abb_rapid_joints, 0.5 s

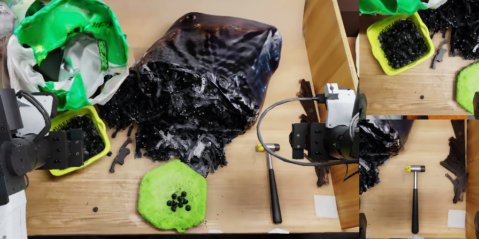R joints -12 78 98 -83 -6 -11, 281 -264 294, 46 0 -89, 1 -100 0, 98. L joints 13 76 99 -85 7 10, 271 263 308, 48 -1 -88, 1 -100 2, 98. Camera 42 30 890, 43 -2 -90, -2 -100 1
T_ROB_R: MoveAbsJ [-12.1,78.2,97.7,-83.0,-5.6,-11.2], vmax, fine, tool0;
T_ROB_R: g_MoveTo 98.2;
T_ROB_L: MoveAbsJ [13.1,76.4,99.2,-84.9,6.8,10.5], vmax, fine, tool0;
T_ROB_L: g_MoveTo 98.2;

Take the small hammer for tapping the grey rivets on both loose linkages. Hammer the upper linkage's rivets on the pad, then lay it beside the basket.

T_ROB_R: MoveAbsJ [-14.3,81.4,88.4,-77.5,-10.5,-13.2], vmax, fine, tool0;
T_ROB_R: g_MoveTo 69.6;
T_ROB_L: MoveAbsJ [14.4,66.0,74.5,-66.2,13.3,15.0], vmax, fine, tool0;
T_ROB_L: g_MoveTo 71.5;
